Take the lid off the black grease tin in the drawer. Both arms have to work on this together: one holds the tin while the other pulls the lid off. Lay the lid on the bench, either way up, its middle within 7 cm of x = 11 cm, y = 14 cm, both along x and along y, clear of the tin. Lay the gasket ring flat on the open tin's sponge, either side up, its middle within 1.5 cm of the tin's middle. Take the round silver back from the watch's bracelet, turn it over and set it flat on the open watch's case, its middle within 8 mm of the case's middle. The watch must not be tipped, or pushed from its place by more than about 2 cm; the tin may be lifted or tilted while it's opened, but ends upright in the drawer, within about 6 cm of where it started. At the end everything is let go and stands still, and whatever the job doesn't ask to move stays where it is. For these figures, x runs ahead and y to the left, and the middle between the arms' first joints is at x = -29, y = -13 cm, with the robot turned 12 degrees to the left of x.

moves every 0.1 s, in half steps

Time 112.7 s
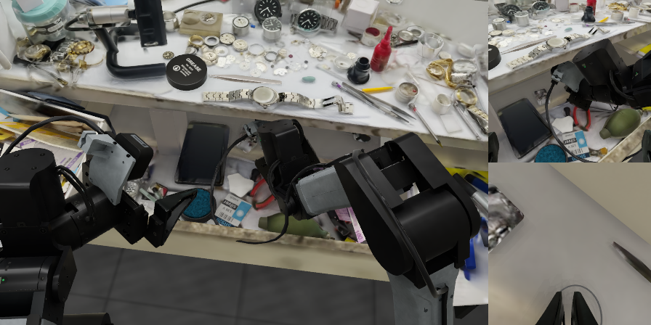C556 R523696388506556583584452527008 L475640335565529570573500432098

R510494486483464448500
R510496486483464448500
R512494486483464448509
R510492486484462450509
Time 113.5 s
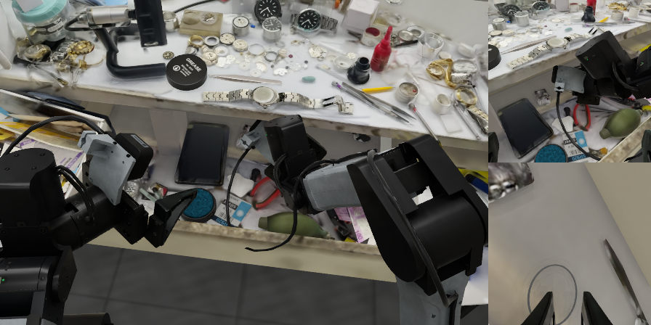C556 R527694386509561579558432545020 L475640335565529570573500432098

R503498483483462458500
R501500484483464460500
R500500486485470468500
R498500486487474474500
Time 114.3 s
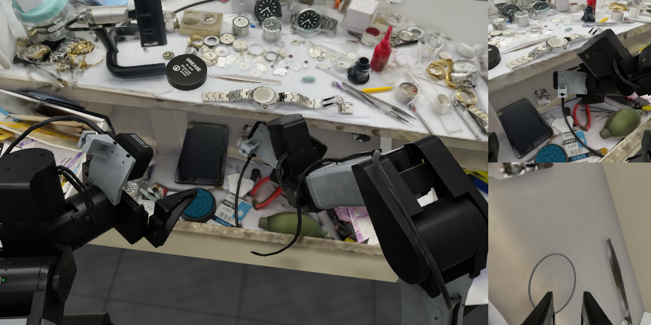C556 R528695385509563577544428554020 L475640335565529570573500432098

R497496492491482485500
R497500492492486487500
R497504496494490489500
R498502500497492492500
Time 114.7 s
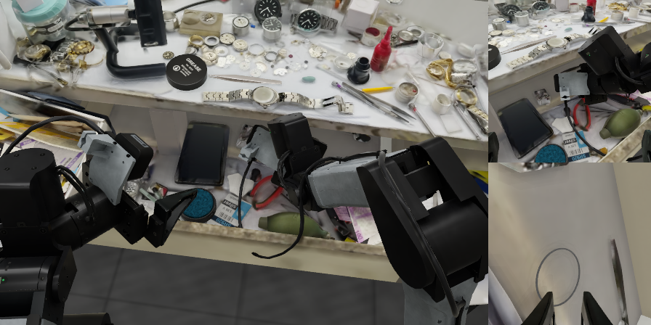C556 R528695383507566575538429559020 L475640335565529570573500432098

R498498502501496496500
R497496505
R499494506
R499494506
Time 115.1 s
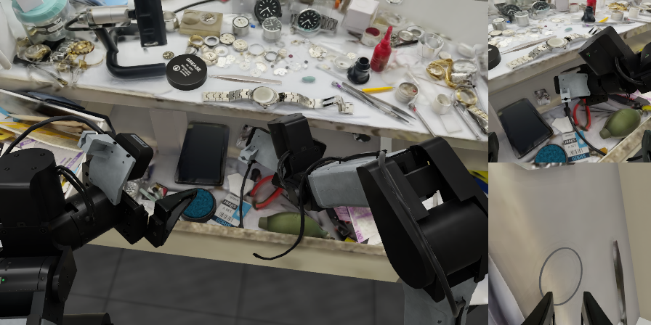C556 R528695383507566575535428560020 L475640335565529570573500432098

R499494506
R499494506
R499496504
R499496504
R499496504
R500500502
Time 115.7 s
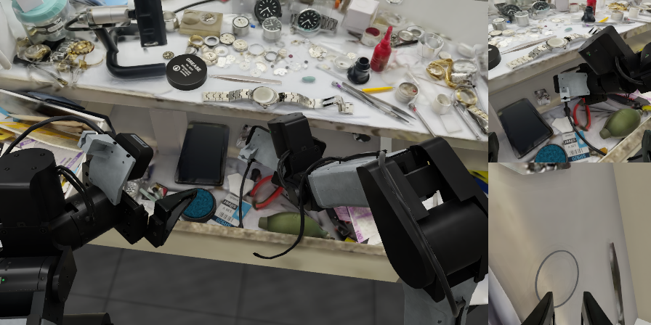C556 R527694384507565576536428559020 L475640335565529570573500432098

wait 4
R500504502
R498508502
R498508502
R500510500
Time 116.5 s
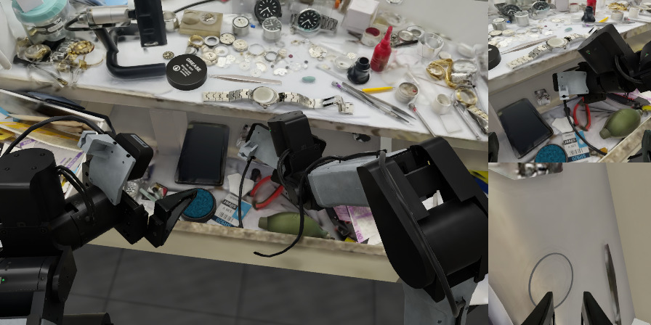C556 R527693385507564576537427558020 L475640335565529570573500432098

R500512498
R500514498
R500514498
R500514498
R500514498
R501514496
R502510498
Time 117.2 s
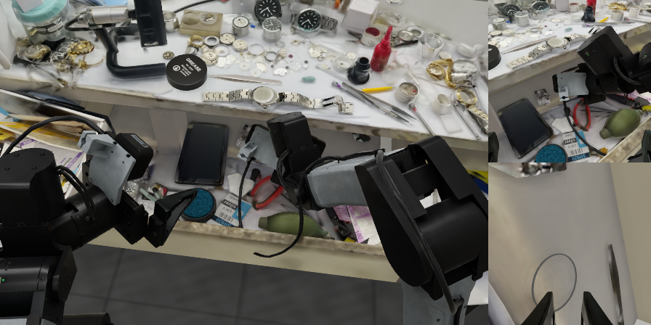C556 R527694385507565576536427558020 L475640335565529570573500432098

R500504498
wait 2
R502504498498500498500
R501504496
R503506495
R503506493496500499500
R503508493
R503510491493500497500
R503510491493500497500
R503508491493500497500
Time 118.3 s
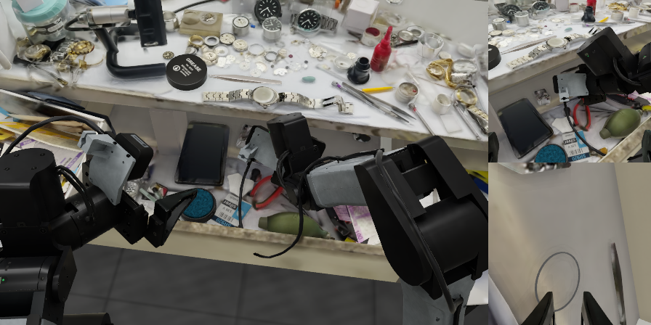C556 R527695384508565575536428559020 L475640335565529570573500432098

R503506493
R503506495
R503504495
R501504496
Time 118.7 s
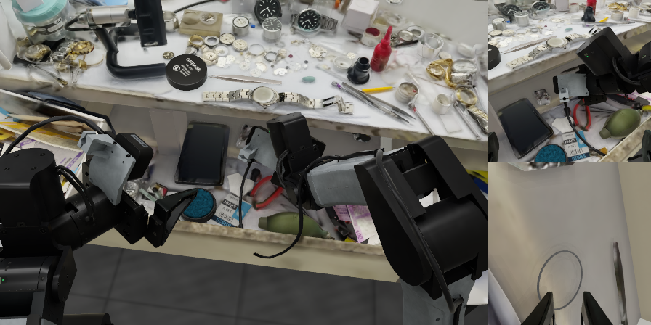C556 R528695384508566575536428560020 L475640335565529570573500432098

R501504496
R501504496
R502504498
R502502498
R502504498
R502502498
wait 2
R502502498
hold
R501506496
R501508496
R501508496
R501508496
R501508496
R501508496
R501508496
R501508496
R501508496
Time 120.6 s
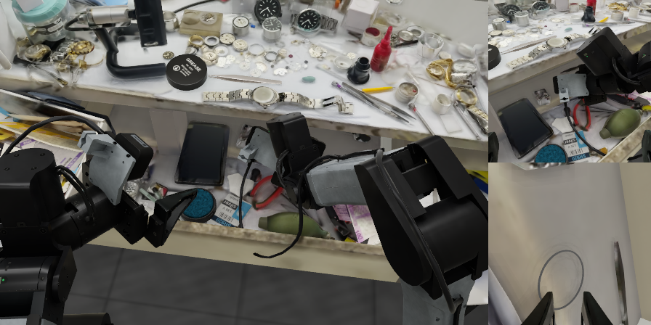C556 R528695384508566574536428560020 L475640335565529570573500432098

R502508498
R502508498
R502508498
R502508498
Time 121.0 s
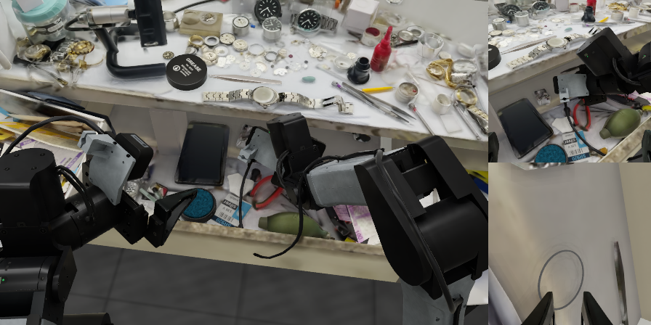C556 R528696384508566575536428560020 L475640335565529570573500432098

R502506498
R502506498
R499506496
R499506496
R501506494
R503506491
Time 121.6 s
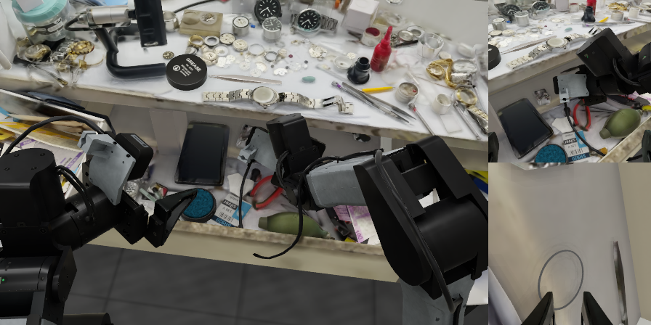C556 R528696384508566575536428559020 L475640335565529570573500432098

R503506491
R503506491
R501506492
R501506492
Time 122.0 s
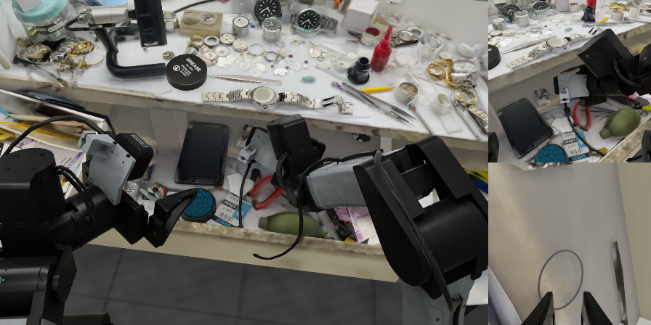C556 R528695384508565576536427559020 L475640335565529570573500432098

R501506492
R501506492
R503506491
R501506492
R501506492
R501504494
R501504494
R501504494
R501504494
R503504493
R503504493
R503504493
R501504494
R501504494
R501504496
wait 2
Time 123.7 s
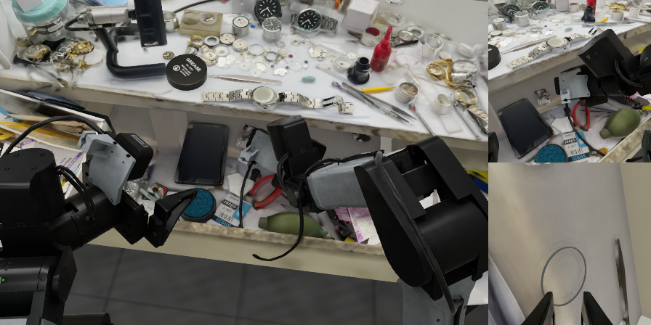C556 R528696383508566575536428559020 L475640335565529570573500432098

hold
R500498500
R500494502
R498490502
R499486504
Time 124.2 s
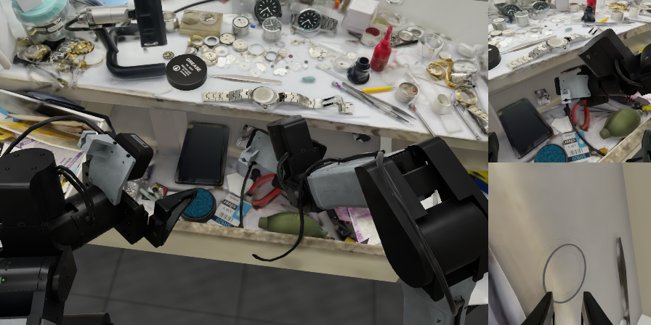C556 R528696383509567574536428560020 L475640335565529570573500432098

R497486507
R497486507
R495484509
R496484511
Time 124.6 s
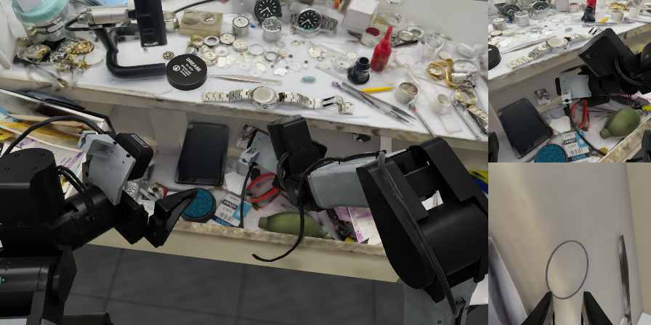C556 R528696382509568573535429561020 L475640335565529570573500432098

R496484511507500503500
R496484511507498503500
R496484511507500503500
R496486511507500503500
R496486511507500503500
R496486511507500503500
R496486511507500503500
R496486511507500503500
R496486511
R495488509
R495488509
R497488509
R497488509
R497488509
R497490509
R497490509
R497490507
R497490507
R497490507
R497490507
R497490507
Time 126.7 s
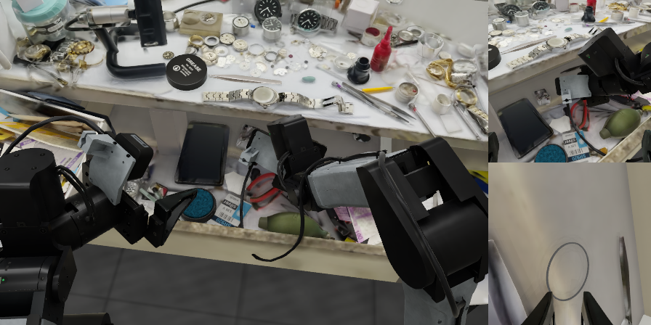C556 R528696382508568573535429561020 L475640335565529570573500432098

R499490506
R499492506
R499492504
R499494504
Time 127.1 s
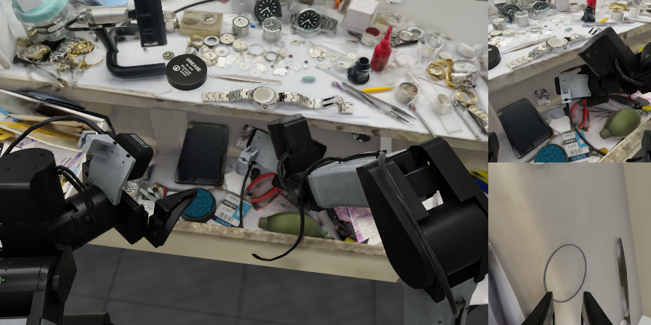C556 R528696382508567574536429561020 L475640335565529570573500432098

R501494504
R500494502
R500496502
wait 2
R501496504
R499494508504500499500
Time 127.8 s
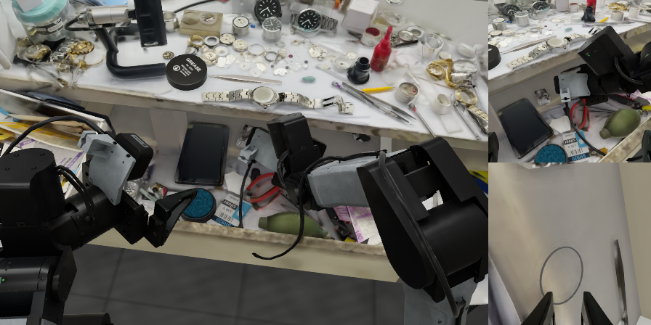C556 R528695383508566574536429560020 L475640335565529570573500432098

R499498508
R499504506
R501510504
R500514502
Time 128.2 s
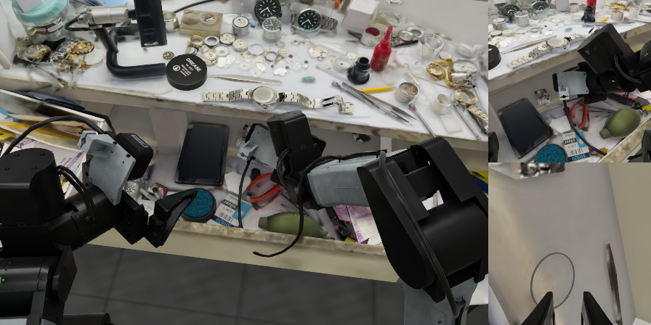C556 R527693384507565576537428558020 L475640335565529570573500432098

R502516500
R502518498
R502520498
R504520497
R504520497
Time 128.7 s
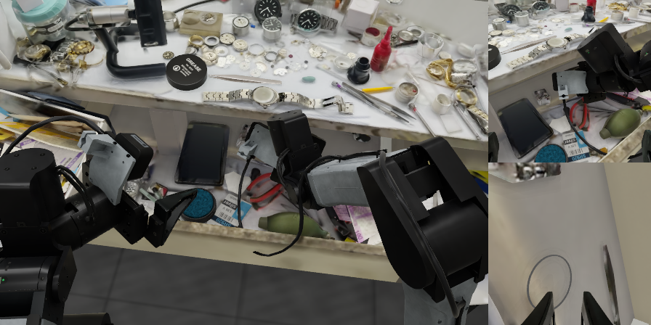C556 R527693385507564577537427558020 L475640335565529570573500432098

R503520495
R503520495
R501516496
R502510498
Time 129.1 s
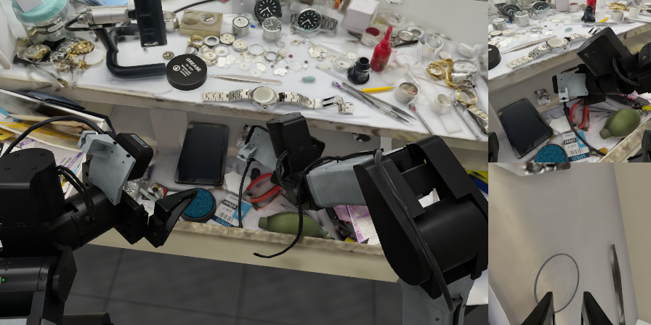C556 R527695384508565576536427559020 L475640335565529570573500432098

hold
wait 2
R502504498
R501506496
R501508496
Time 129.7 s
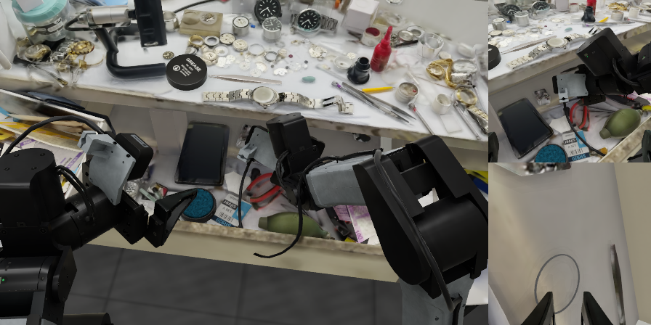C556 R527695385508565576536427559020 L475640335565529570573500432098

R501510494
R503512491
R503510491
R503510491
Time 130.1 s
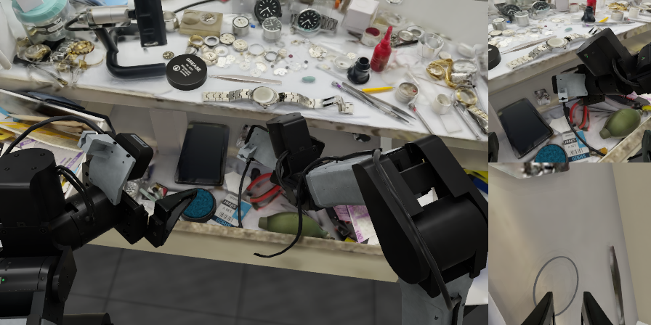C556 R527695385507564576536427558020 L475640335565529570573500432098

R504512489
R505512491
R505510491
R503508491
R503508491
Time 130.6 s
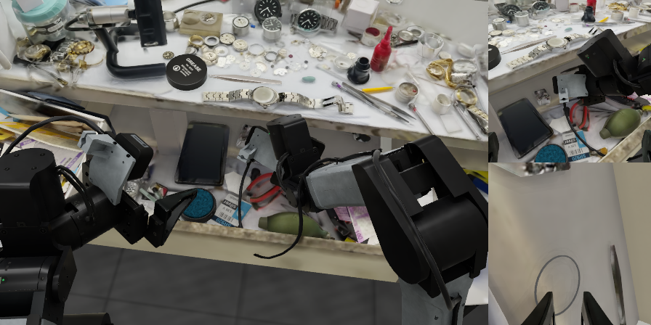C556 R527695385507564577536427558020 L475640335565529570573500432098

R503508493
R503508493
R503508493
R503508493
R503508493
R503508493
R503508493
R503508493
R503508493
R503506493
R503504493
R503502493
R501502494
R501502494
R503502493
R503502495
R503502495
R501502494
R503502493
R503502495
R503502495
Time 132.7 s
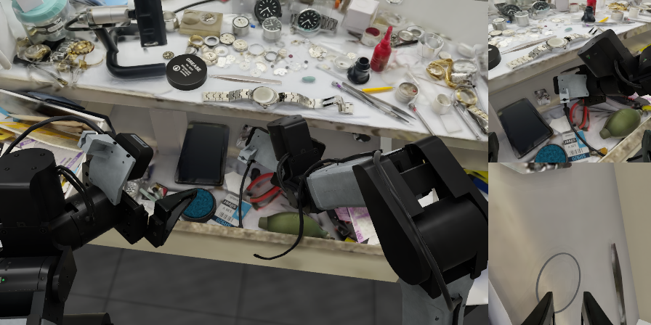C556 R527695384507564576536427558020 L475640335565529570573500432098

hold
hold
hold
R500502498
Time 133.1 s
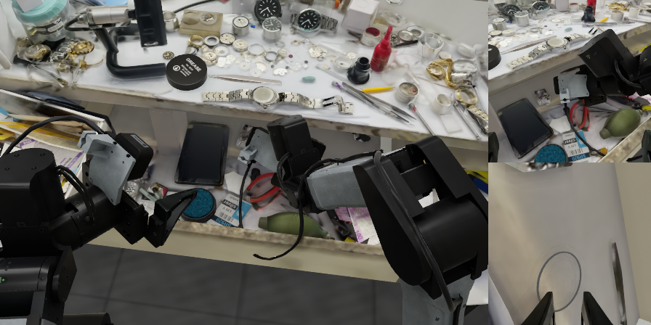C556 R528695384508564576536427558020 L475640335565529570573500432098

R500504498
R500502498
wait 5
R502504498
R501504496
R501504496
R502504498
R500504500
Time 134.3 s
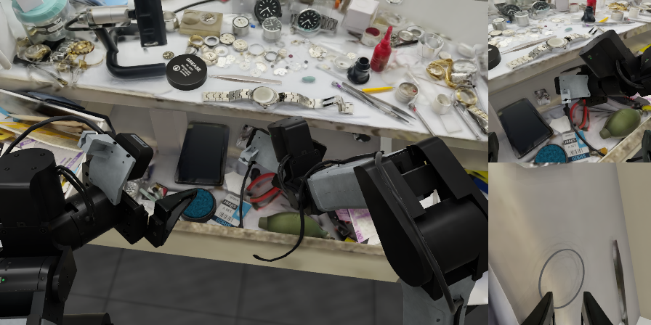C556 R528696383508564576536427558020 L475640335565529570573500432098

hold
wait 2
R501492504501502504500
R503484508501506506500
R503480508501508508512
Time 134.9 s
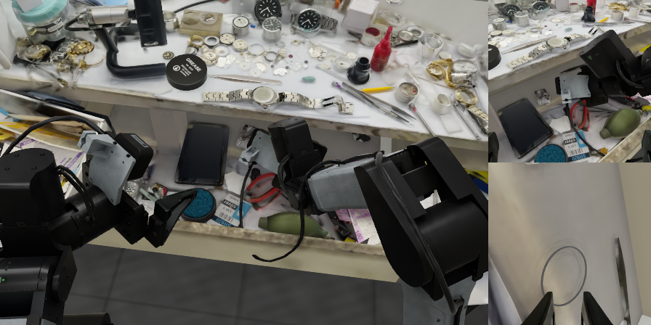C556 R528696383508565576537428558020 L475640335565529570573500432098

R502474510504510510512
R502478510504510512508
R499482508504510512500
R498482511506512513500
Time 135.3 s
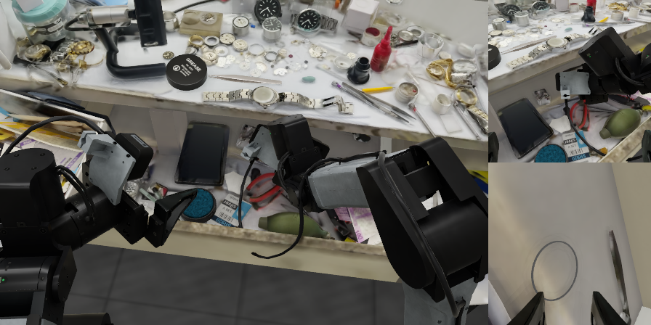C556 R529695383511565575542429556032 L475640335565529570573500432098

R498482511506512513500
R500482510508512513500
R500482510508512513500
R500482510508512513500
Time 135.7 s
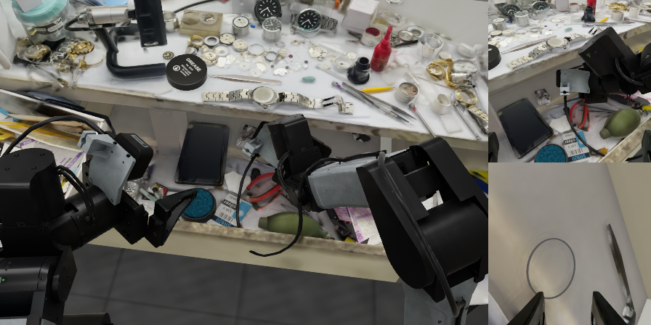C556 R530695383513565575549430552032 L475640335565529570573500432098

R500482510508512511500
R500482510508512511500
R500480512508514511500
R502480512508514511500
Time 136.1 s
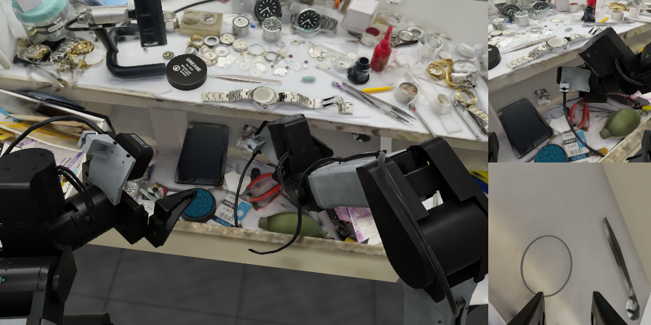C556 R531695383515565575555432548032 L475640335565529570573500432098

R502480512510514511500
R502480514510514511500
R500480514510514511500
R500480514510514511500
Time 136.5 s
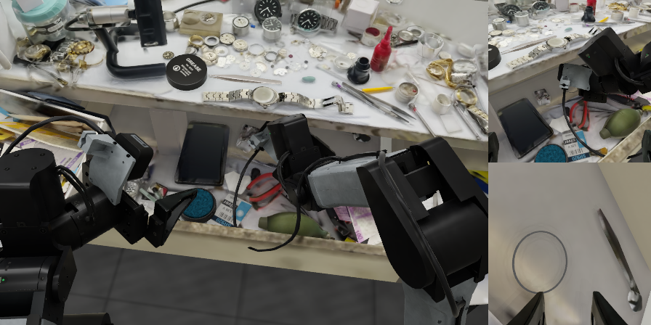C556 R532695383518565574560433544033 L475640335565529570573500432098

R500480514510514512500
R499480516510512512500
R499480516512512512500
R499480516512512510500
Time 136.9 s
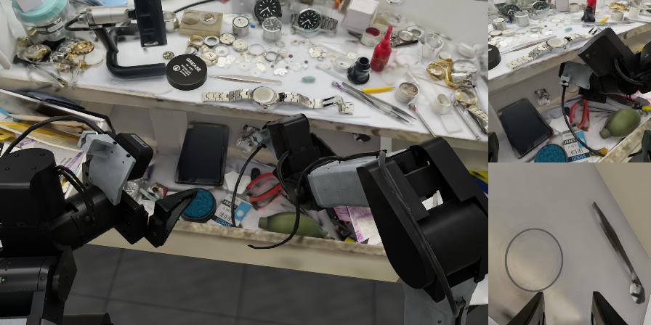C556 R533695382519565574566435539033 L475640335565529570573500432098

R499480516512514510500
R501480518512514510500
R499482518514514510500
R499482518514512512500
